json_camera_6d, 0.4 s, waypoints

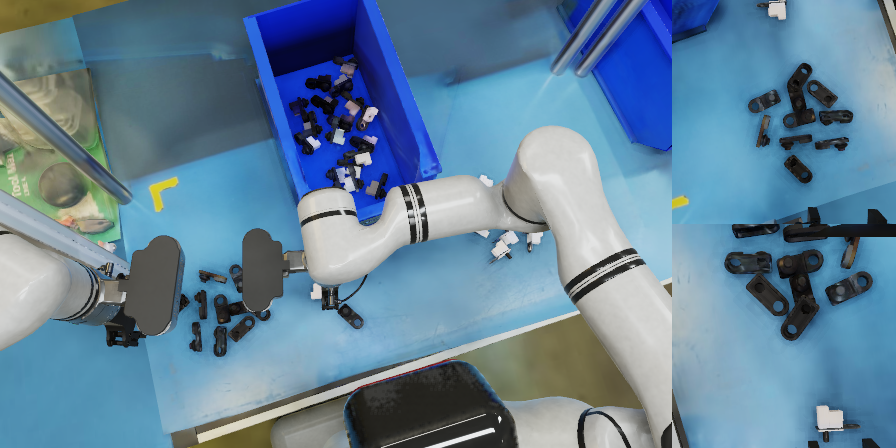R -11 94 864, -2 27 96, -4 -96 27, 38. L -262 121 749, 0 27 96, -5 96 -27, 44. Camera 908, 0 -27 -96
{"right": {"position": [-0.011, 0.094, 0.864], "rotation": [-0.999, 0.032, -0.029, -0.039, -0.961, 0.274], "gripper": 0.038}, "left": {"position": [-0.262, 0.121, 0.749], "rotation": [0.999, 0.051, -0.017, -0.053, 0.961, -0.270], "gripper": 0.044}}

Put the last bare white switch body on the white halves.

{"right": {"position": [-0.031, 0.098, 0.878], "rotation": [-0.999, 0.025, -0.043, -0.036, -0.958, 0.285], "gripper": 0.037}, "left": {"position": [-0.262, 0.121, 0.748], "rotation": [0.999, 0.049, -0.018, -0.052, 0.961, -0.271], "gripper": 0.045}}
